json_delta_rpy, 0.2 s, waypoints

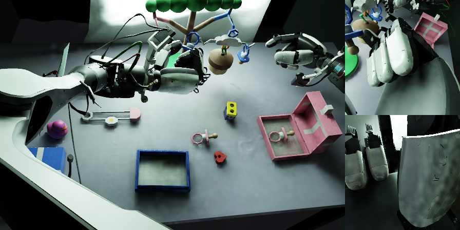R 589 -205 133, 5 99 9, -95 2 32, 53, tips 13 111 79, 13 31 85, 21 74 13, 40 72 5, 56 71 -7. L 535 62 178, 89 -35 -30, -42 -89 -20, 40, tips 25 -102 79, 27 -36 82, 20 -73 15, 36 -72 4, 53 -71 -8. Camera -5 209 702, 54 -14 -83, -9 -99 11

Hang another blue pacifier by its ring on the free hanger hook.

{"right": {"grip": 0.63}, "left": {"position": {"x": 7.3, "y": -6.1, "z": -1.8}, "rotation": {"roll": -0.8, "pitch": -0.1, "yaw": -0.4}, "grip": 0.00, "thumb": {"thumb_x": 0.0, "thumb_y": -0.1, "thumb_z": 0.0}}}
